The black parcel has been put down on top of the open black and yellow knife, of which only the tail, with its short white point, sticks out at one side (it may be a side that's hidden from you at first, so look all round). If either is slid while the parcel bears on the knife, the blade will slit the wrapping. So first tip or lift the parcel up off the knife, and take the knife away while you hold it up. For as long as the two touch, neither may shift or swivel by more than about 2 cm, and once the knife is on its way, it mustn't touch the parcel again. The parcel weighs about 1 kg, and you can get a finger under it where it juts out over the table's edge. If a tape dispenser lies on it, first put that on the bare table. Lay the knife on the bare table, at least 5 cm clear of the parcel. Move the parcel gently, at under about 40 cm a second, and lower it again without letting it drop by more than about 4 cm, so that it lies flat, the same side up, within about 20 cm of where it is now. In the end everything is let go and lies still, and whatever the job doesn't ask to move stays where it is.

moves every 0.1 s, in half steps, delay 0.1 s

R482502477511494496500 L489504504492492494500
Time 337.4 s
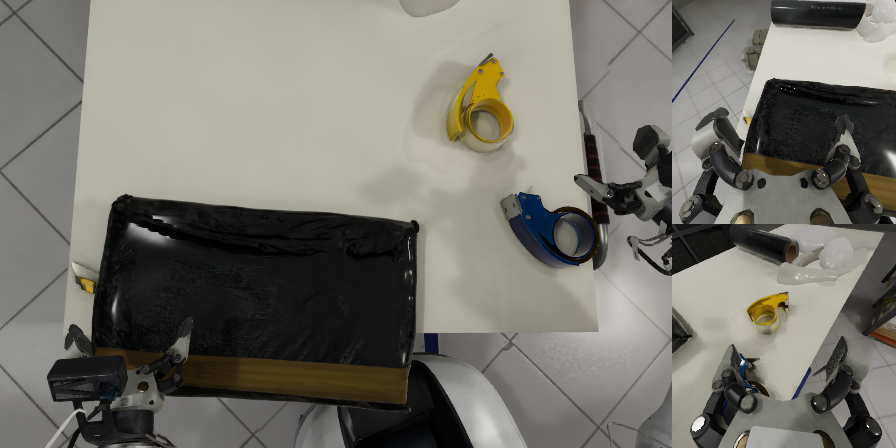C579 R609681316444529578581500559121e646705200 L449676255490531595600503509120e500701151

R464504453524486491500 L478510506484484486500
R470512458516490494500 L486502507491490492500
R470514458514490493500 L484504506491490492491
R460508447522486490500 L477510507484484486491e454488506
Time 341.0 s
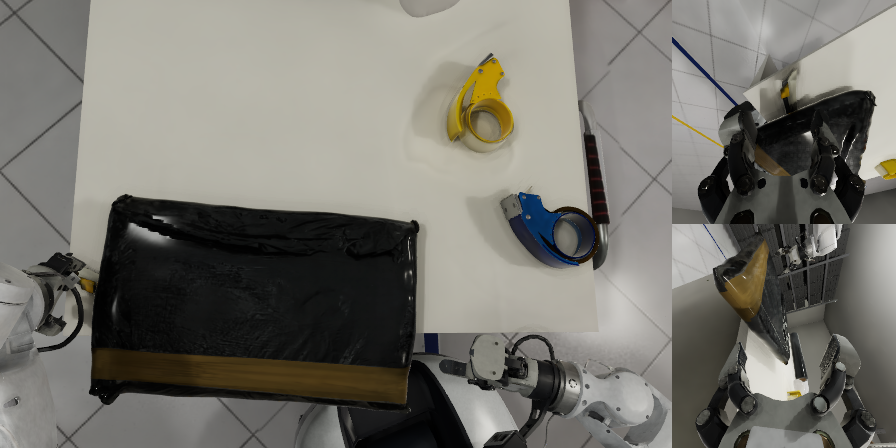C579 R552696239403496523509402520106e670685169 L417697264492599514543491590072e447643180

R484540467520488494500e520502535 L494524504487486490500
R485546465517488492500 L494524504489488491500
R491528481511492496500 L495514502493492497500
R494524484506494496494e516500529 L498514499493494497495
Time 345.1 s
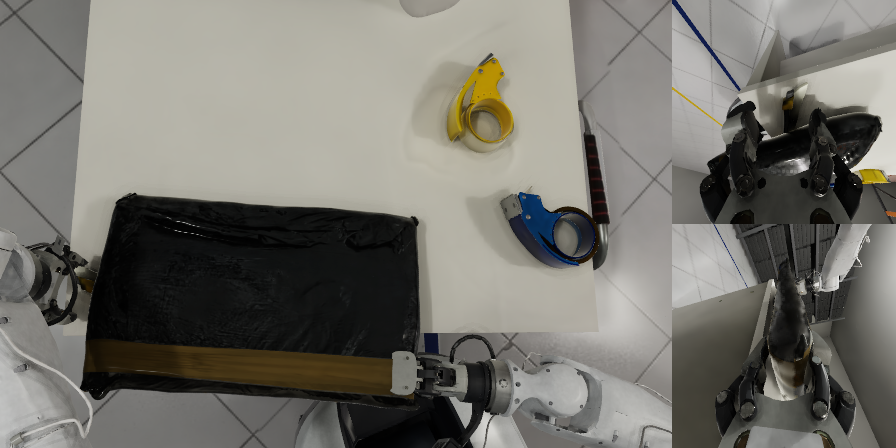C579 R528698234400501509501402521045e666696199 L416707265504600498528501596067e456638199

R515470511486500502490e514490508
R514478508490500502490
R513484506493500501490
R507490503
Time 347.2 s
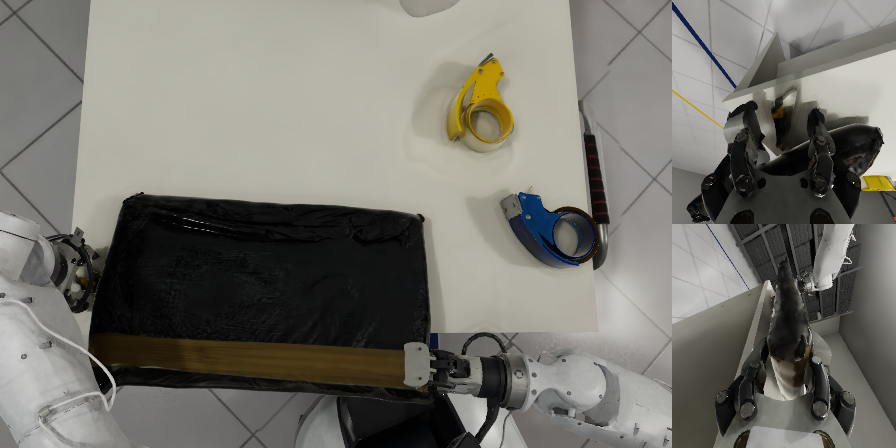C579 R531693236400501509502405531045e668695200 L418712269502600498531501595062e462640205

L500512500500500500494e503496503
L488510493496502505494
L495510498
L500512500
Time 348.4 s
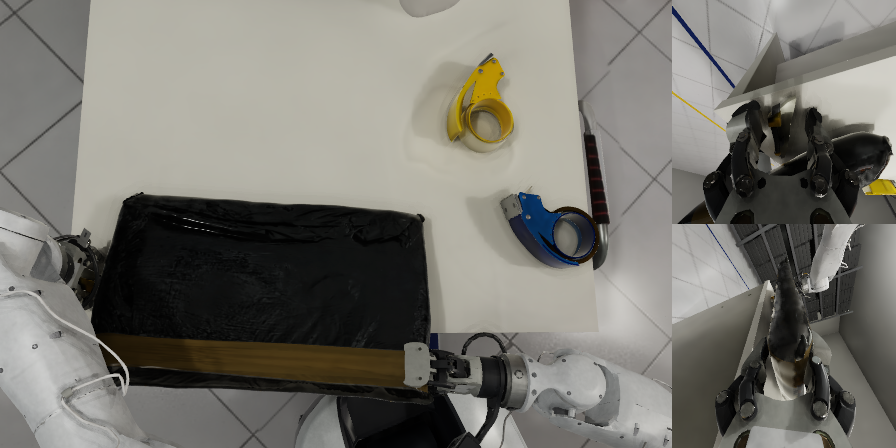C579 R531693236400501509502405531045e668695200 L418716269502600498532501595057e465641208

L500492500500500500460
L500494500500500500460
L498498499500500500469
L498500499500500500469
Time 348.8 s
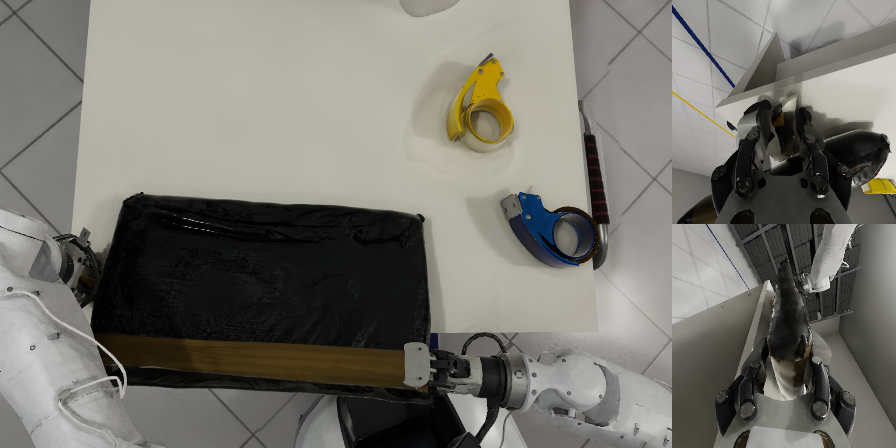C579 R531693236400501509502405531045e668695200 L419715269502600498532501595032e464640208

L498500499500500500469
hold
hold
hold
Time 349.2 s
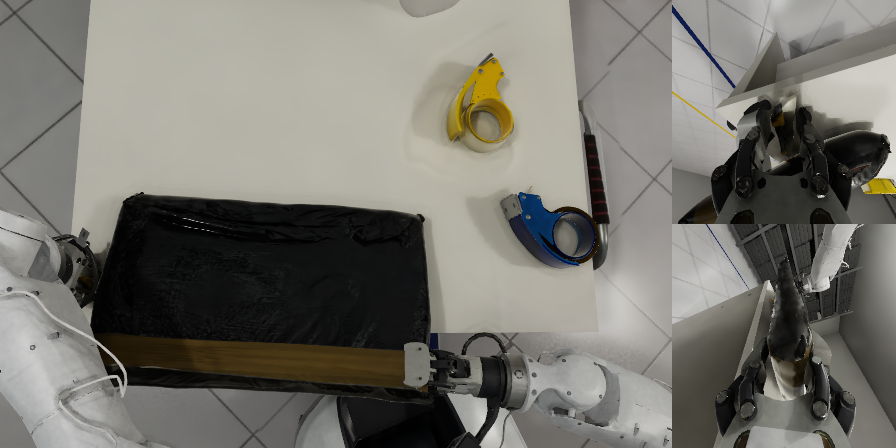C579 R531693236400501509502405531045e668695200 L418715269502600498532501595032e464640207

L488494484500512500490
L476488470500524500490
L466490459500532500490
L470496463500536500490
L469500462500536500490
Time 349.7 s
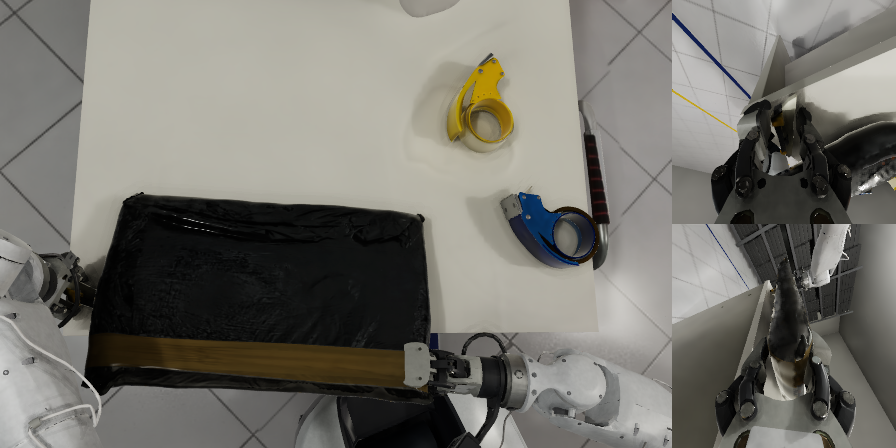C579 R531693236400501509502405531045e668695200 L414714263502600498549501587032e457639200

L468500460500536500490
L467500455500534500490
L468500453500534500490
L466500452500536500490
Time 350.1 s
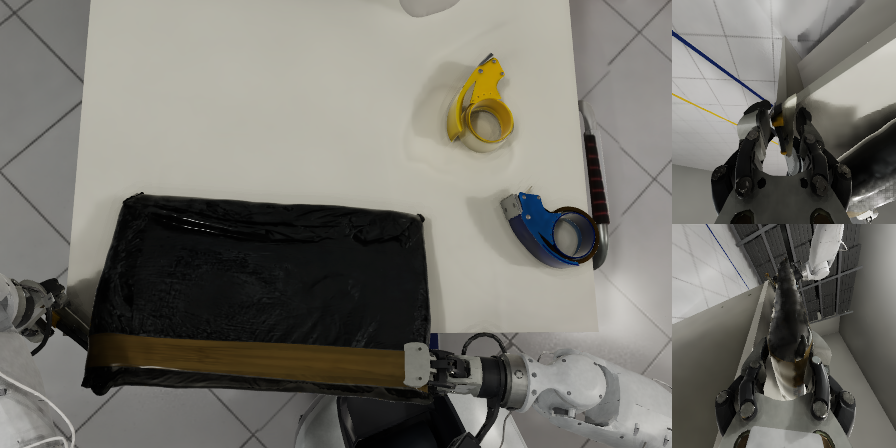C579 R531693236400501509502405531045e668695200 L407713255501600498570501571032e452638193

L466500452500536500490
R500508496504500500490 L468486453500534500490
R501516492510500498490 L470472454500534500490
R500530489516500498490 L482458477500520500490
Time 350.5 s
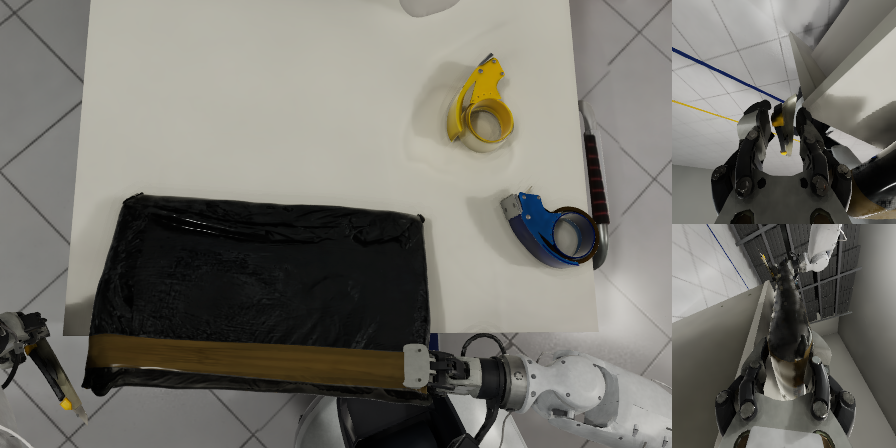C579 R531693236400501509502404528045e668694200 L401712245501600497587501550032e448636186

R499538487521500498490 L495454496e494466489
R499544487521500498490 L505448509e496462494
R500546489521500498490 L497442503
R501532494512500497490 L499462502
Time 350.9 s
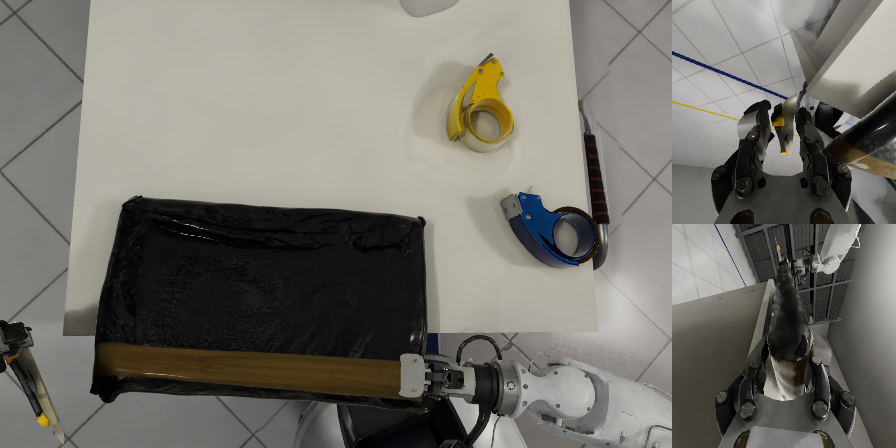C579 R531700233400500509501401514045e669694199 L400702244501600497589501545032e447631184

R502526496510500498490 L500470504
R502528496512500499490e505496519 L502468501
R501526498512500499490e505496524 L501466503
R500520500510500498490 L499474502
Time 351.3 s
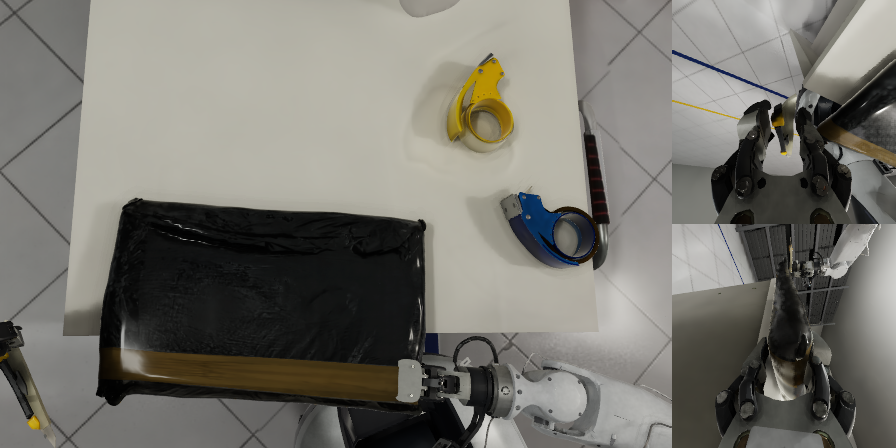C579 R531705232400500509501400506045e669694200 L400695244501600497589500545032e447627183

R499516502507500499490 L499478502
R499514502 L501482503
R499510502503502497490e505494524 L499484502
R499510502505502498490e505494528 L499486502
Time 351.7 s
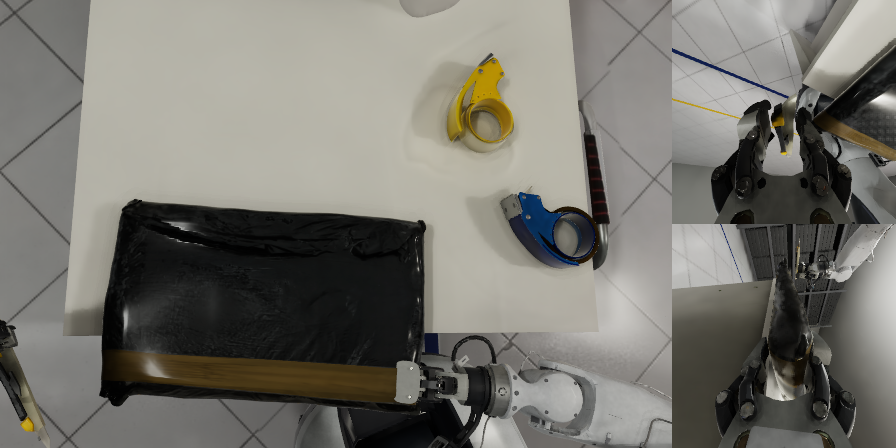C579 R530708231400500509501400502045e669694202 L400691244501600497589501545032e447623184

R503510503 L499484502
R502510505505500498490 L500484500
R500510504 L500488500
R500506504 L501494503
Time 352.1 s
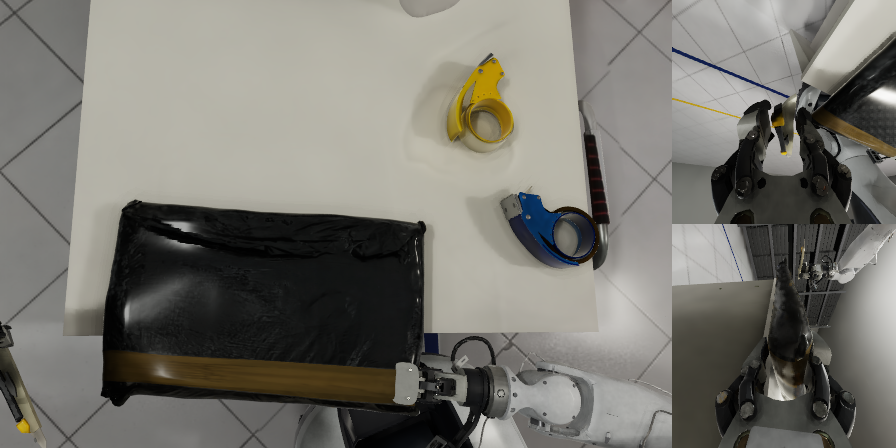C579 R531709231400500509500400500045e670693205 L400689244501600497589501545032e448621184

R500504504e502496516
R500504504e502496516
R502504505
R502504505
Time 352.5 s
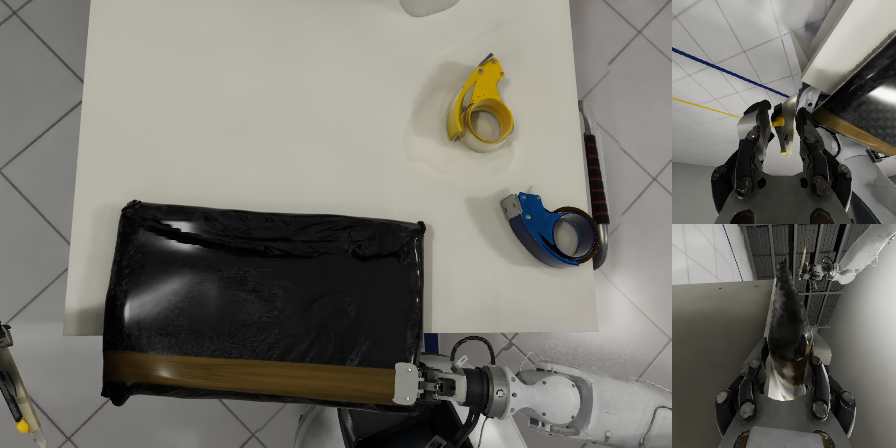C579 R530709231400500509500400499045e670693207 L401688245500600497589501545032e448620184

R501504503
R501504503
R501504503
R501502503
hold
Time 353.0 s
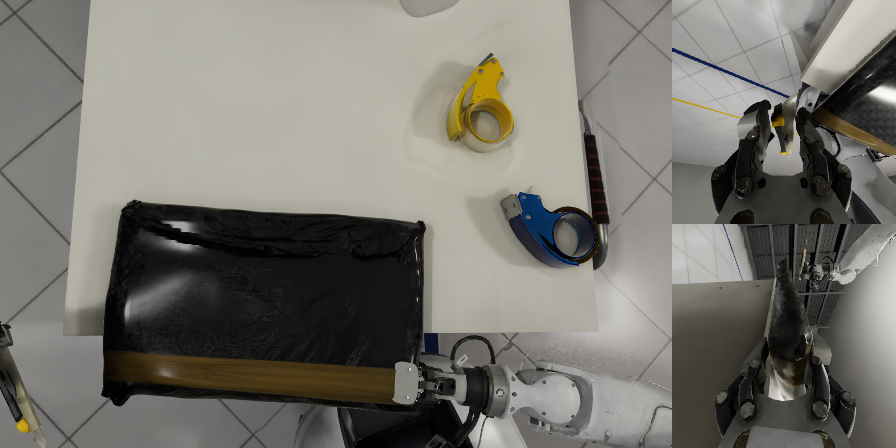C579 R531709231400500509500400499045e670693207 L401688245501600497589501545032e448620184

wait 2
L523500517503494499490
L548502534504486500490
L553502539505488498490
L555500539503490497490
Re503494523 L556500542503486497490
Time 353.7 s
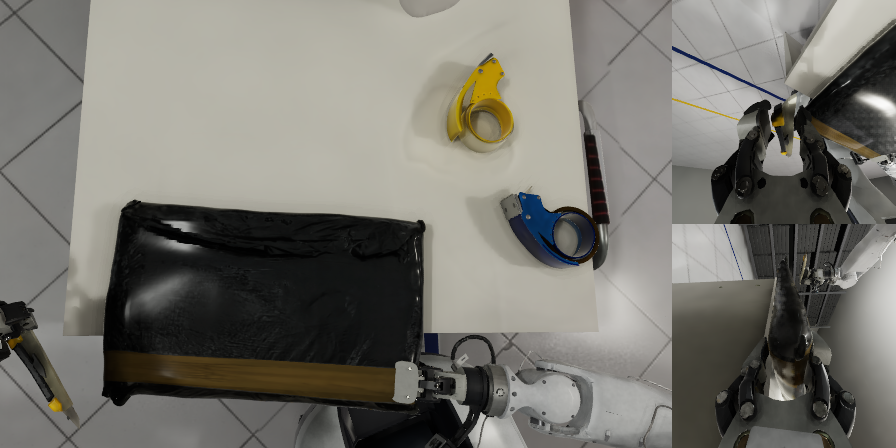C579 R531709231400500509499400499045e670692208 L409689250502600499585499553032e448619183

Re504492526 L562500547505488498490
L543500532504492500490e508482508
L543500532503492497490e510480513
L546500535503486499490
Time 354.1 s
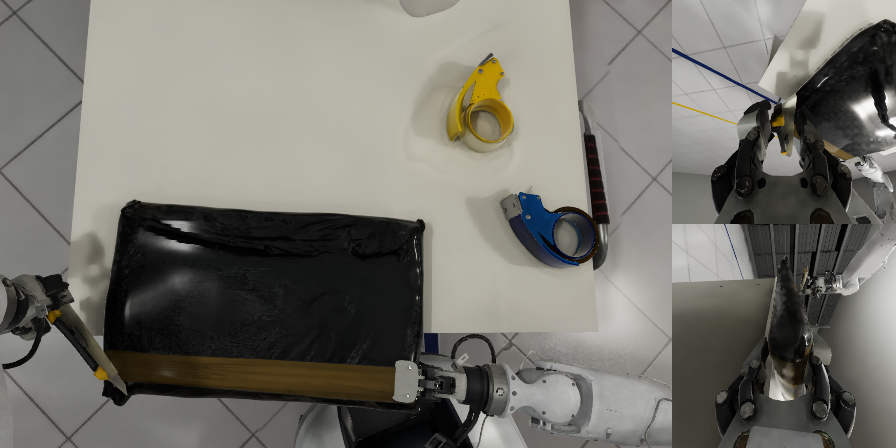C579 R531710232400501509499400499045e670692210 L420689258504600503580495560032e449617185

L558502543503486499490
Re501494522 L544500530503492499490
Re502492525 L543500532503492499490
L550500540505486498490
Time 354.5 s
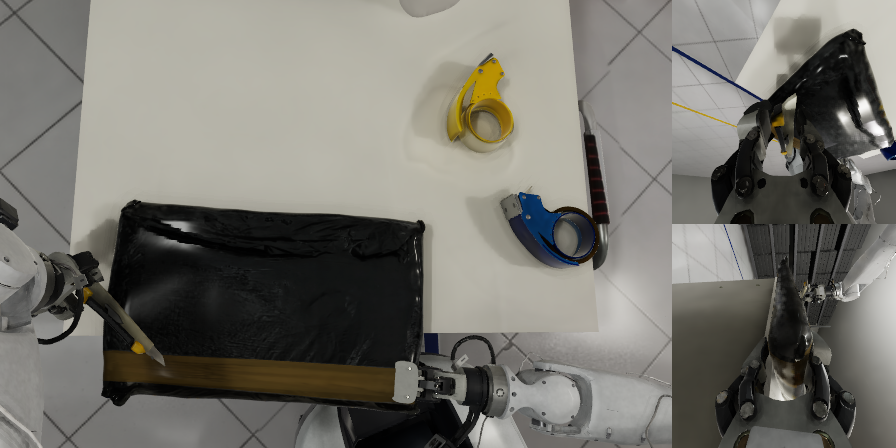C579 R531710231400501510499400499045e670691211 L429689265504600504574494568032e451615188

L565502546505486498490
L544502530503492499490
L544502530503492497490
L551502538503486497490
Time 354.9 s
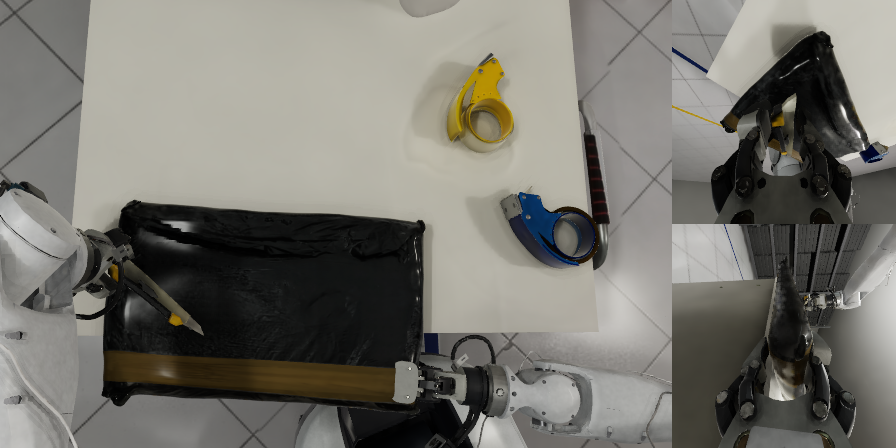C579 R531710231400501509499400499045e670691213 L438689273505600508567491574032e452615191

Re500494520 L564502543503486497490e518494528
Re502494521 L545502531503492499490e515492520
L538502528502490501490
L547502536503486497490
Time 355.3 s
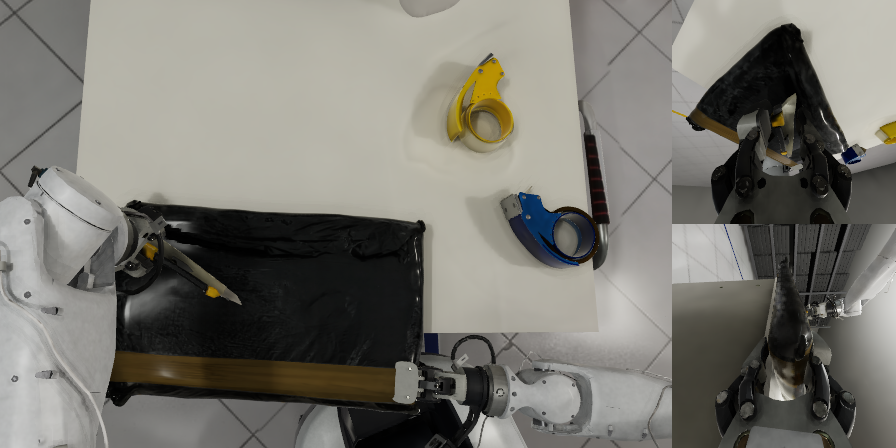C579 R531710231400501509499400499045e671690215 L449689280506599510559488580031e455615195

L564502543504486495490
L541502531503490499490
L541502531503492499490
Re501494518 L548502539503486497490
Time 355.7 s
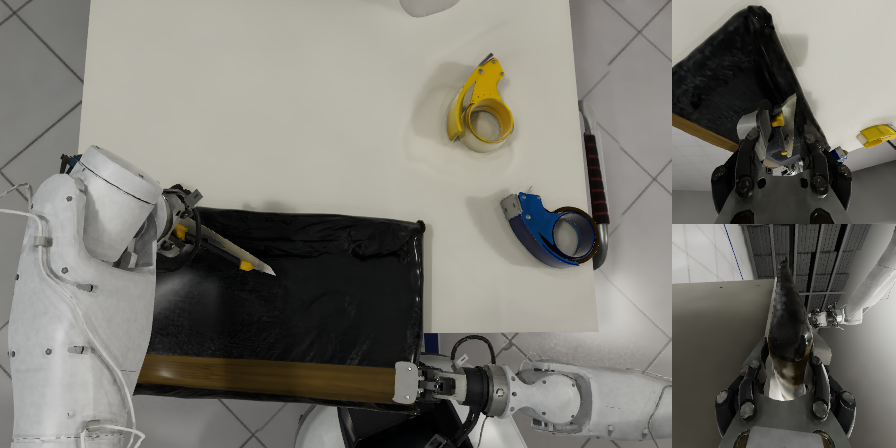C579 R531709231400501509499400499045e671690215 L458689287506599513552486584031e458616200

Re501494518 L564502543504486495490
L538502528502490501490
L527500527502490505490
L541500536504484502490
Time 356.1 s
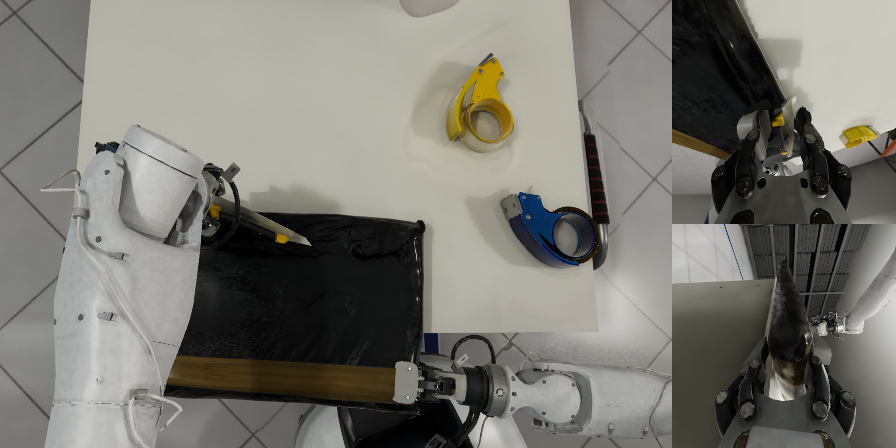C579 R531709231400501509499400499045e671689217 L469690294508598516543482588031e465613206

L554500541504486502490
L529500528501490503490
L529502528502490501490
Re500494515 L540502537504486502490
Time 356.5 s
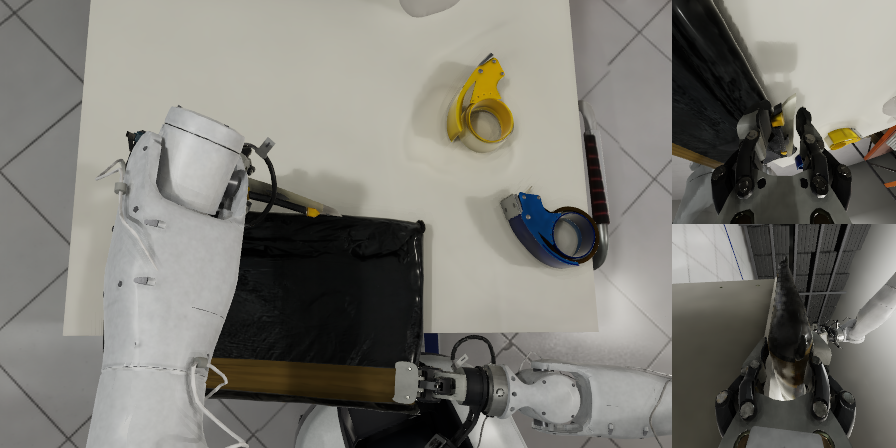C579 R531709231400501509499400499045e671689217 L479690302507598519534480592031e474610212

Re499494517 L556502542504486500490
L534502528502490501490
L528514525502490501490e540506522
L537526534504486502490
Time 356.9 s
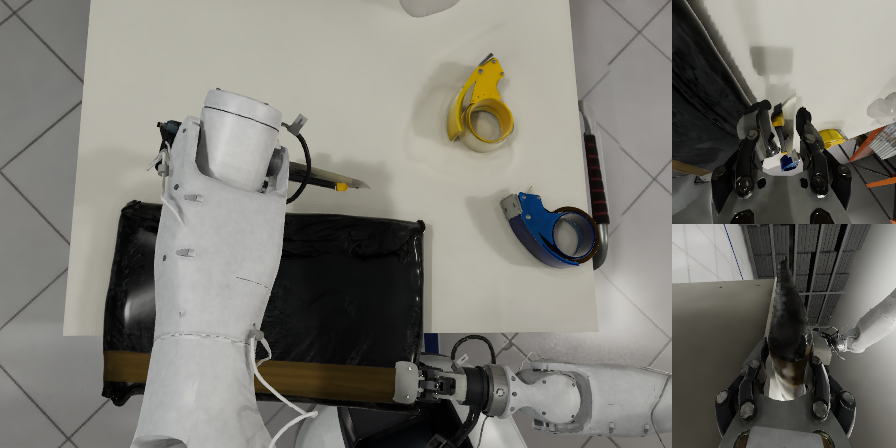C579 R531709231400501509499400499045e671689219 L488690309507597522525477594031e483610217

L551534538504486502490
L532522521500492500490
L524532515501494498490
L518550519502490501490
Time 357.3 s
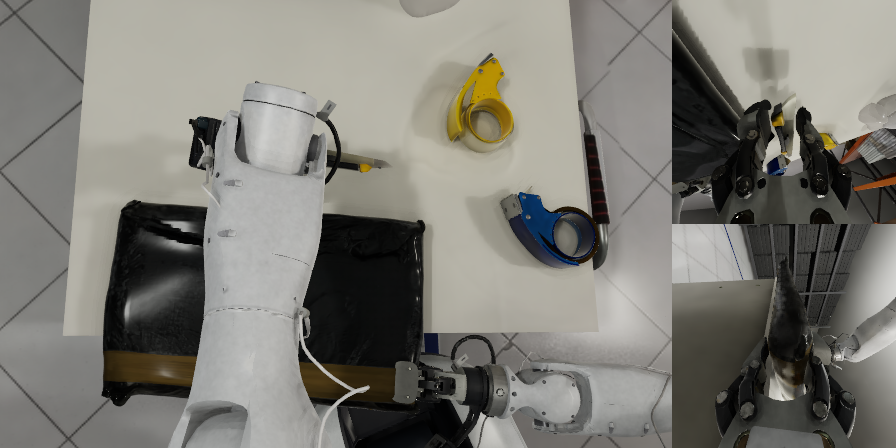C579 R531709231400501509499400499045e671689219 L496695315506597525518475595031e491614222

L528562517500492500490
R500502500e498496514 L529566513501494498490
Re498494514 L520568513503492499490
L511548505
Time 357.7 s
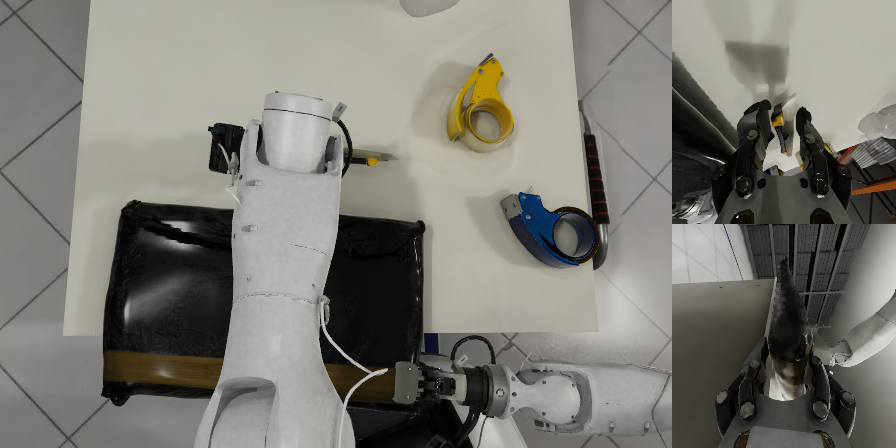C579 R531709231400500509499400499045e670688220 L501706318504596526512473596031e495623225

R500504500 L506528501
R500504500 L499520502
R500504500500500500528 L501516498498500499523
R500504500500500500528 L499508497498500499523e510500502
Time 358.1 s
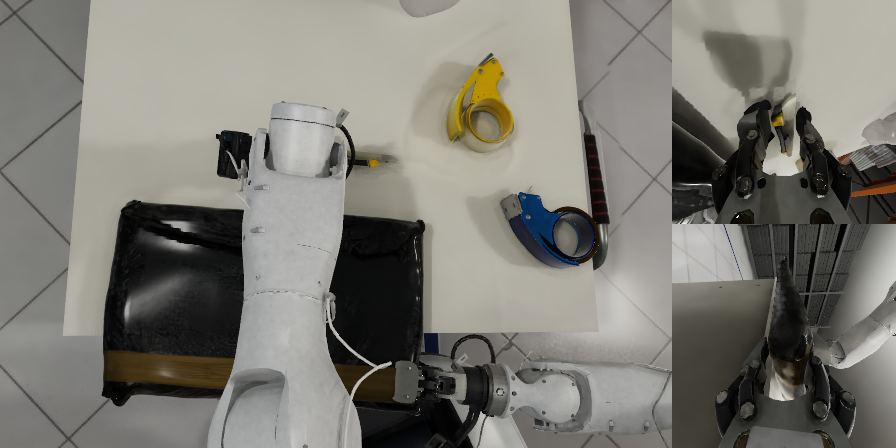C579 R531710232400500509500400499047e670688221 L502712319504596527510473596032e497628226

R500502500500500500523 L496502500500500500520e508494501
R501508498499500497506 L492502499500500504505
R501508498
R501506498
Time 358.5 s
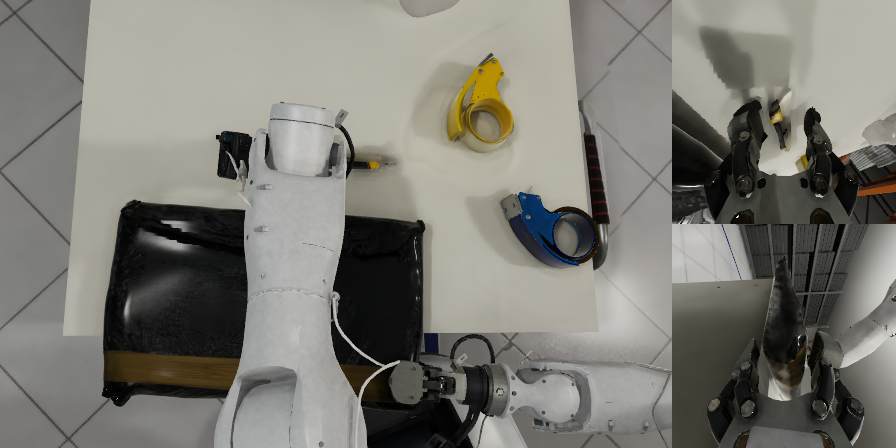C579 R530709232400500509500400499072e670688221 L502713319504596527510473596054e498628226

R500504500
R525504498500500500508 L497486497
R548504495500500500508 L496470494
R562508492499500497516 L491456496500500500507
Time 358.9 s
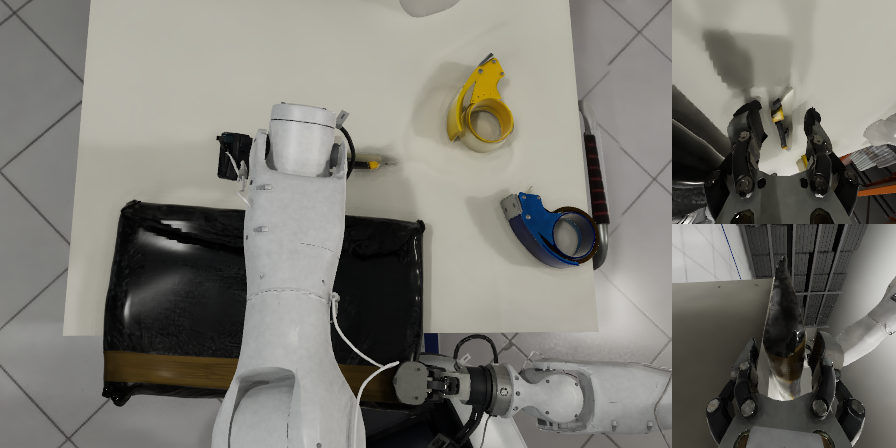C579 R533709231400499509501400499077e672686221 L502711318504596526510474596054e498626226

R558504493499500497512 L495456496501500498507
R548504495499500497507 L497460497503500499505
R532504497 L499472497
R528504497500500500510 L499478497
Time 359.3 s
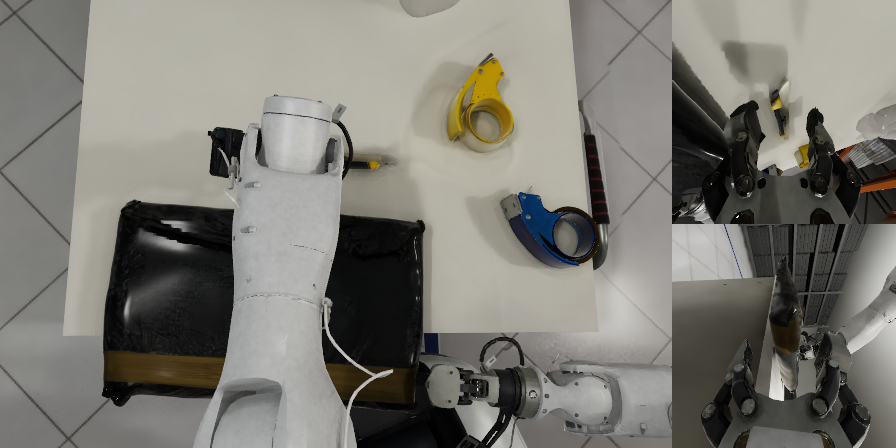C579 R544709230400500509500400499091e680678221 L501704317504596527510473596060e495619224

R526502496500500500510 L499482497
R523504497499500497506 L498482499e513482499
R519502497 L498486499e515484500
R517502496 L494488499
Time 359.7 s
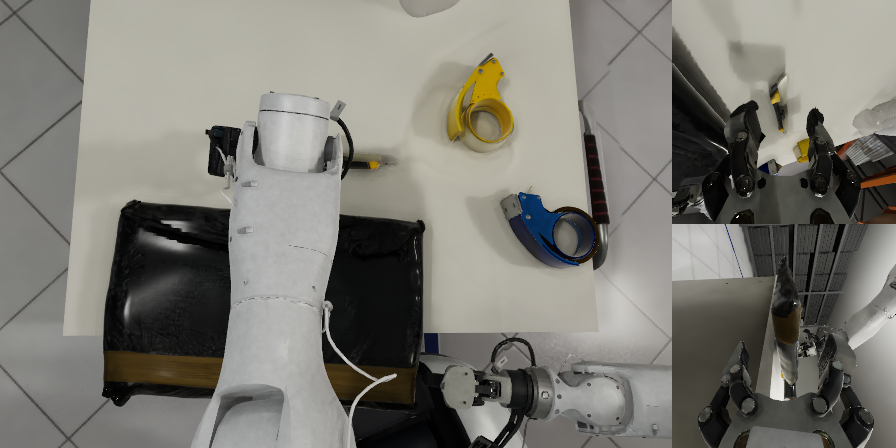C579 R548710230400500509500400499100e683675221 L501700317505596527510473596061e495615224

R515502496 L496490498
R514502498 L501490498
R514502498 L498490499
R512502497 L498492499
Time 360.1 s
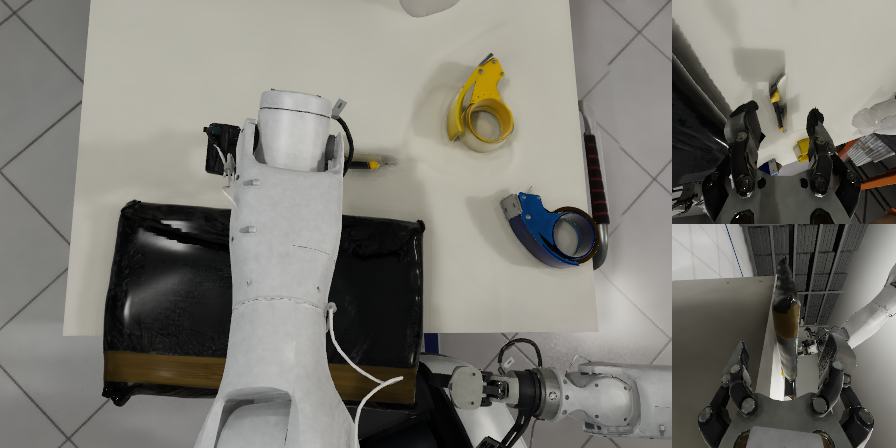C579 R551710230400500509500400499100e684672221 L500698317505596527510473596061e496613223

R505502498 L498496499e513494501
Le513496501
hold
hold
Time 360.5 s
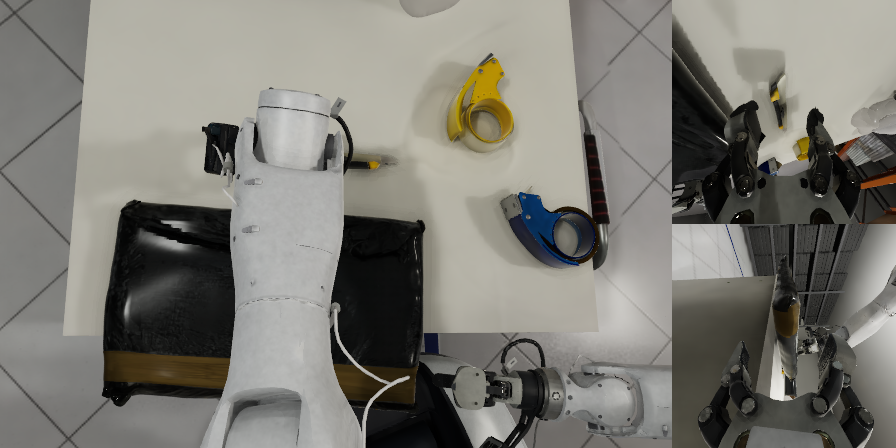C579 R552710230400500509500400499100e685671221 L500697316505596527510473596061e497612223

hold
hold
hold
hold
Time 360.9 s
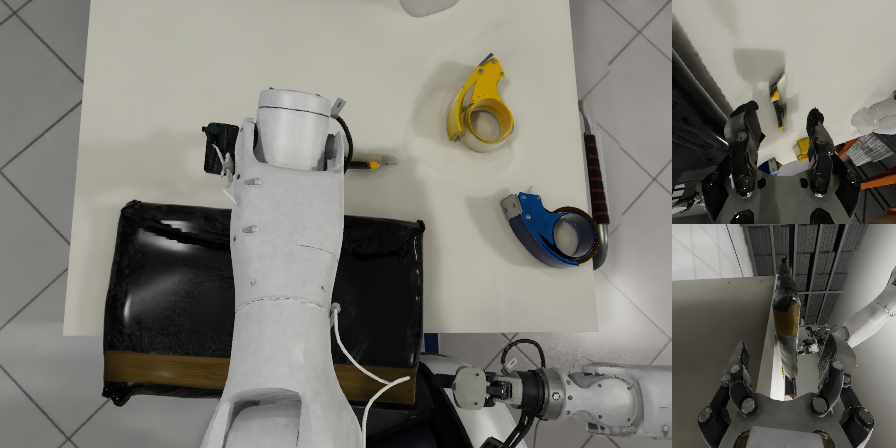C579 R552710230400500509499400499100e685671221 L500697316505596527510473596061e497612223

hold
hold
hold
hold
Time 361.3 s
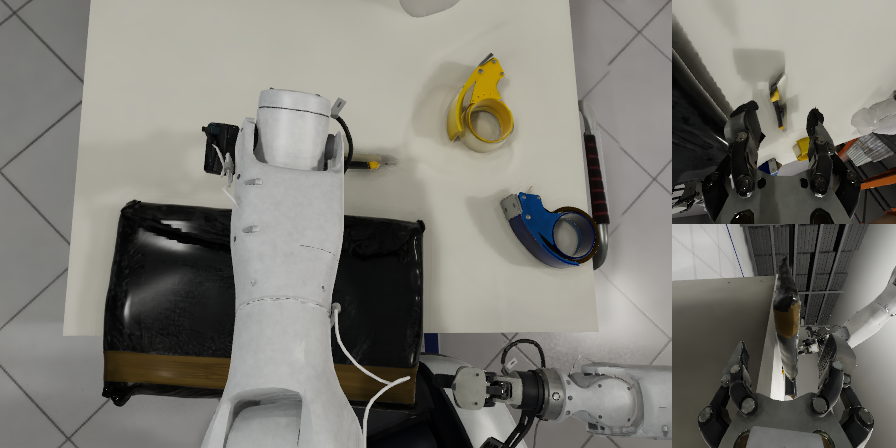C579 R552710230400501509499400499100e685671221 L500697316505596527510473596061e497612223

hold
hold
hold
hold
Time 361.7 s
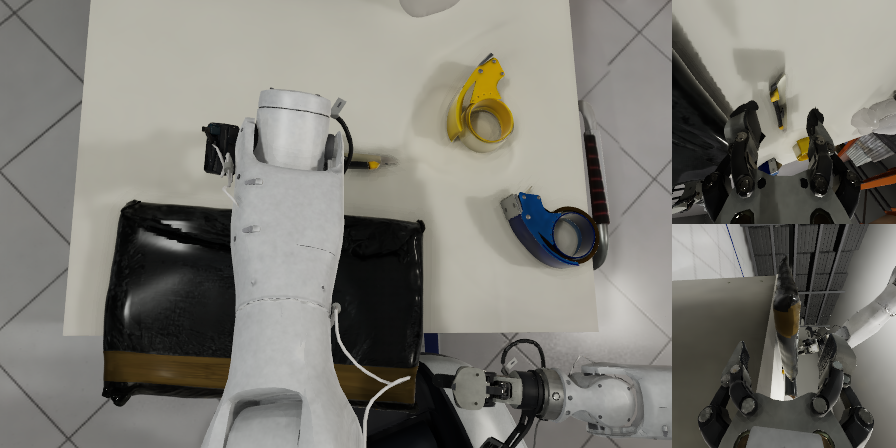C579 R552710230400501509499400499100e685671221 L500697316505596527510473596061e497612223

done
